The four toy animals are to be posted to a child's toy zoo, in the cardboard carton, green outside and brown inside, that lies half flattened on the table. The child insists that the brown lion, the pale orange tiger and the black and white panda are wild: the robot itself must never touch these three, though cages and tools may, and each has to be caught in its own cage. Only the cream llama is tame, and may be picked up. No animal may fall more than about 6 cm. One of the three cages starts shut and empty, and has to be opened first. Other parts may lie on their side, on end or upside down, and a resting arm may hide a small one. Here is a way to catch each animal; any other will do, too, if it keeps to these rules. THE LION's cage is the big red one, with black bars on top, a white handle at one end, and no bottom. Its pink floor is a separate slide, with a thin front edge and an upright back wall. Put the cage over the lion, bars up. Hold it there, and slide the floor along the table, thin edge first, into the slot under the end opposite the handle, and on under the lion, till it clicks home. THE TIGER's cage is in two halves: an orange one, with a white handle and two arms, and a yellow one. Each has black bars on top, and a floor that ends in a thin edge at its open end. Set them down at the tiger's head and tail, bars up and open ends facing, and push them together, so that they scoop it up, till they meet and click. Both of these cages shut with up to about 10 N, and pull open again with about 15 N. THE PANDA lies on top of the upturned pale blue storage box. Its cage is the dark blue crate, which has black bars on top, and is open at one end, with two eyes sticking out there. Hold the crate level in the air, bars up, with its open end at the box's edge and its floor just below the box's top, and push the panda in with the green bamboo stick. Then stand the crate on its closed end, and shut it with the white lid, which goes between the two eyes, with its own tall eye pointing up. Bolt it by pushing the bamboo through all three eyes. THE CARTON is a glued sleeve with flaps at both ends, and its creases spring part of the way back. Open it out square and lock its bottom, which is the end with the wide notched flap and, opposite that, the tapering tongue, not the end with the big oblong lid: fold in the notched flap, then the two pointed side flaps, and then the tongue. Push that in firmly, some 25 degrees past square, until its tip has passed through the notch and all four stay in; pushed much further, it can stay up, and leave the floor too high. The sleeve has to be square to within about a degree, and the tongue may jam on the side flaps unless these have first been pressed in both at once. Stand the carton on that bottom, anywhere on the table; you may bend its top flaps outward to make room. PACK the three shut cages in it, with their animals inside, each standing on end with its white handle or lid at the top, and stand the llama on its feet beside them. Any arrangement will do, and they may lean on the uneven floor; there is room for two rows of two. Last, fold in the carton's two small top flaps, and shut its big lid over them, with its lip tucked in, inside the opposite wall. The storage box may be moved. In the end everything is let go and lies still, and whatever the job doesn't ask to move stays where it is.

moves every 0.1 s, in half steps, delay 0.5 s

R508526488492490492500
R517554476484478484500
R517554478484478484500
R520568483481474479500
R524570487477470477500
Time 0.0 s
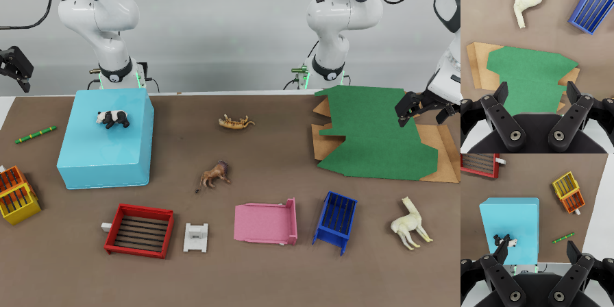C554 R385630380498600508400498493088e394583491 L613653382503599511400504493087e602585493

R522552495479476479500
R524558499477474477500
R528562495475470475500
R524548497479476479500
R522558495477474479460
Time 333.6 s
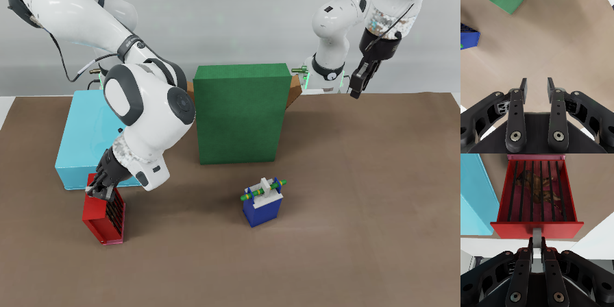C554 R423677348437576489515499401013e395606450 L581646402500600500563500578034e579585521

R480468511496446516490e505432600
R478468509496448516490e515434602
R476468507494448516490
R476468511494450516490
R476468513496452516490
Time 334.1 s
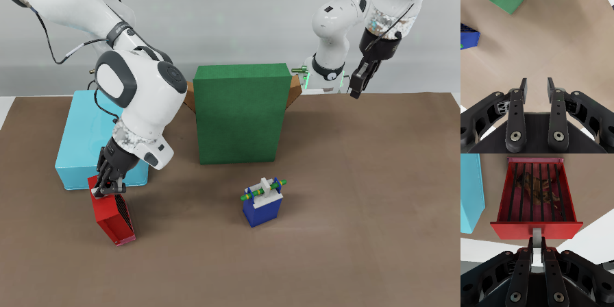C554 R426677348447579470546497411013e390598460 L581646402500600500563500578034e579585521

R476468513496452516490
R476470511496454516490
R476470509496454516490
R476470505494456518490
R478470501492458518490
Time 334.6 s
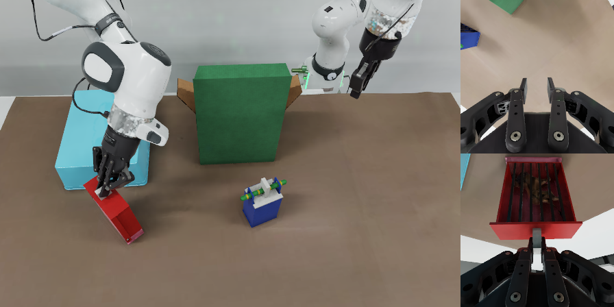C554 R428677348462578450575494434013e389590473 L581646402500600500563500578034e579585521

R480470499489458520490
R480474499490466518490
R478476497492474516490
R480480495494486512490
R480486493496494510490
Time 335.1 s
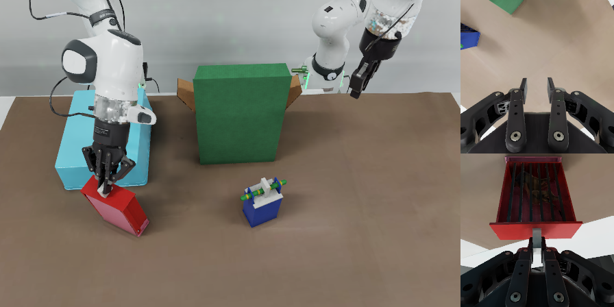C554 R430677349485578440594493467013e397584486 L581646402500600500563500578034e579585521

R482486494498500510490
R482492494498502510490
R482498494498502510490
R482498494498502508490
R480498493498502508490
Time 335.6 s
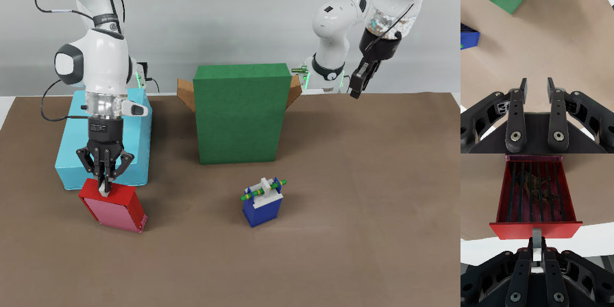C554 R429677350492576435598495482013e403583490 L581646402500600500563500578034e579585521

R480500493500502506490
R482500494500504506490
R482500494502504506490
R482500494502504506490
R482500494502504506490
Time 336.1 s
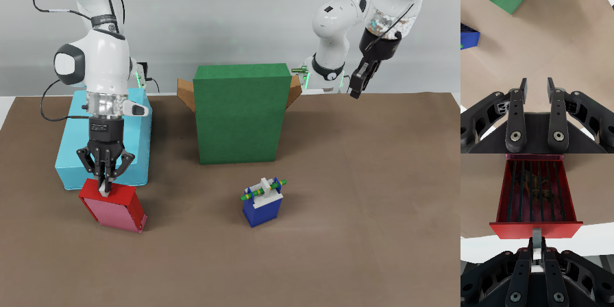C554 R430677350492575434598496483013e403583490 L581646402500600500563500578034e579585521

R482500494502504506490
R482500494502504506490
R482500494502504506490
R482500494504504504490
R482500494504504504490
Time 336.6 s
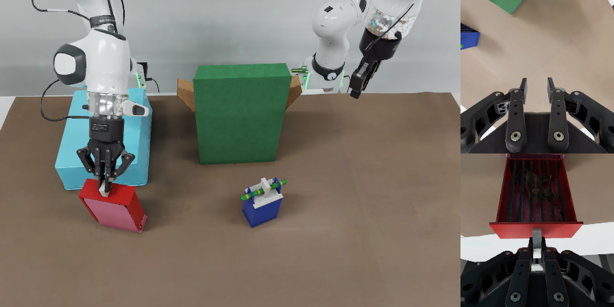C554 R430677350491574433599496483013e403583490 L581646402500600500563500578034e579585521

R482500494504504504490
R482500494504504504490
R488500496504504504490
R494500498504504504490
R496500498504504504490
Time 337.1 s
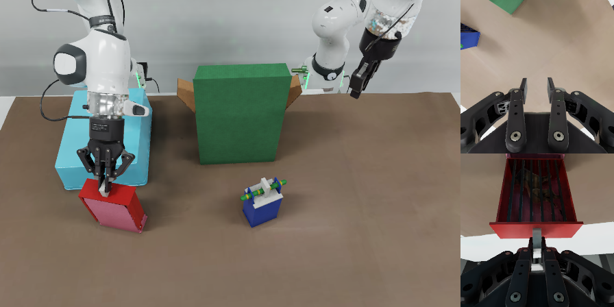C554 R430677350491574433599497483013e403583490 L581646402500600500563500578034e579585521

R496500498504504504526
R496500498504504504526
R496500498504504504526
R494496496502504504516
R494486490
R494482488
R498480488
R500484490
R500490494
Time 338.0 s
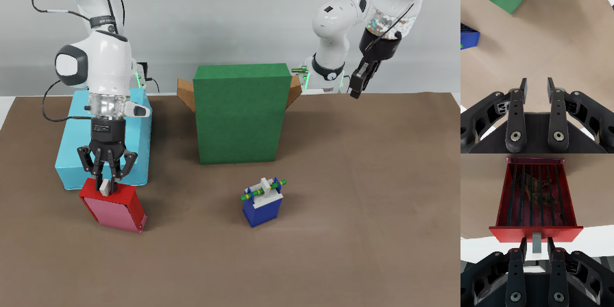C554 R430679351491575435598497483039e402583490 L581646402500600500563500578034e579585521

R498496498
hold
hold
R498494502514500498500
R500486504526500495500
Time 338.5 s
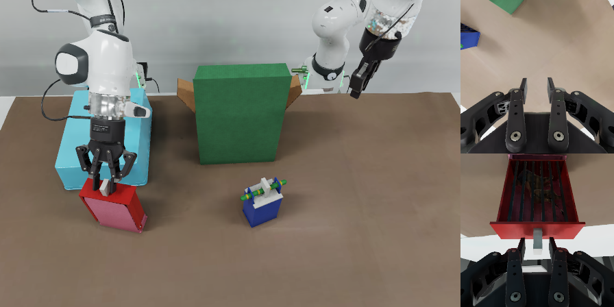C554 R429677350489575434598499482039e402583490 L581646402500600500563500578034e579585521

R502486506538498495500
R506486504540498495500
R508490504542498495500
R508496500542498491500
R508502496544496485500
